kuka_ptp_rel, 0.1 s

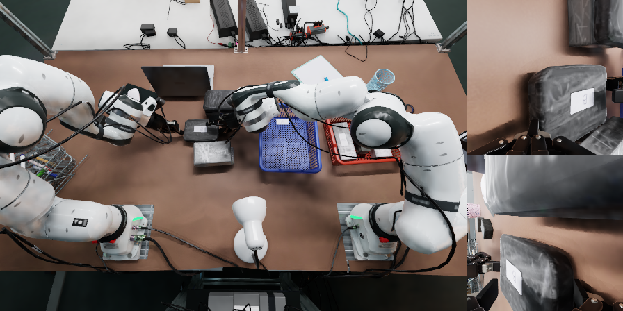R joints 28 58 34 -87 83 168 -42, 437 159 41, 1 82 -57, -1 -57 -82, 89. L joints -4 16 -9 -142 -74 141 56, 416 312 45, -3 -64 -77, -2 -77 64, 0. Camera -11 34 933, 32 2 -95, 0 -100 -2

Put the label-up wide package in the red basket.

L: PTP_REL {A1 -0.15, A2 0.11, A3 -0.08, A4 0.11, A5 -0.13, A6 0.13, A7 -0.25}
L: GRIP(0.4)
